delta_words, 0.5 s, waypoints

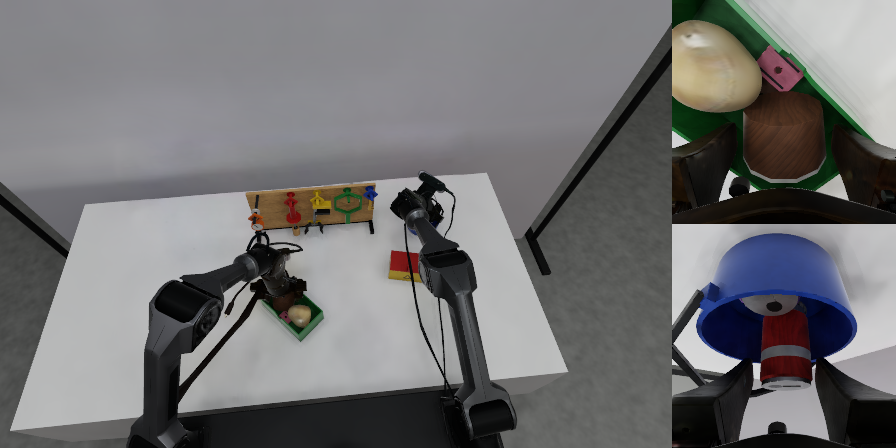R 262 975 714, 46 75 48, -71 -1 70, 50. L -166 990 430, 2 100 3, -100 2 -1, 72. Camera 1042, -2 83 56, 100 2 0

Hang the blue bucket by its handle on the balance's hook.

R left 5 up 45 near 48 tipnear 1 ccw 12 tipleft 7 close 13 L left 52 up 70 near 37 tipaway 3 ccw 1 tipright 1 close 1
